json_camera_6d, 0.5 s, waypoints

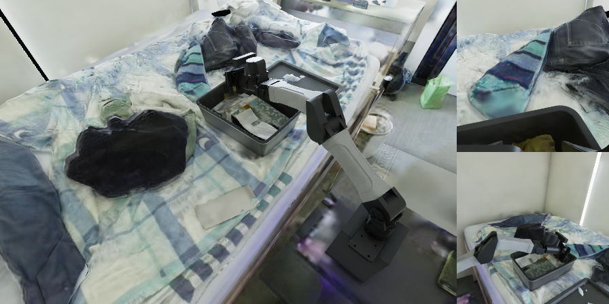R 18 -278 1076, -58 -37 73, 80 -43 42, 74. Camera 722, -4 -65 -76
{"arm": {"position": [0.018, -0.278, 1.076], "rotation": [-0.161, -0.824, -0.543, 0.802, -0.430, 0.416], "gripper": 0.074}}

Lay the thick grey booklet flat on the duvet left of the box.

{"arm": {"position": [0.020, -0.269, 1.090], "rotation": [-0.168, -0.834, -0.526, 0.813, -0.419, 0.405], "gripper": 0.074}}
